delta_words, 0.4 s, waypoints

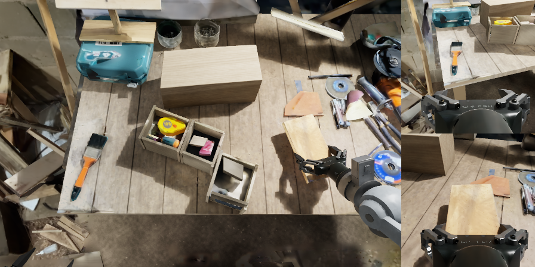R 336 815 297, -19 67 71, 97 0 26, 100. L -357 759 3, 20 60 77, 97 1 -26, 102. Camera 858, 0 92 39, 100 0 0

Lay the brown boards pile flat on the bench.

R right 4 down 27 near 6 tipnear 1 close 30
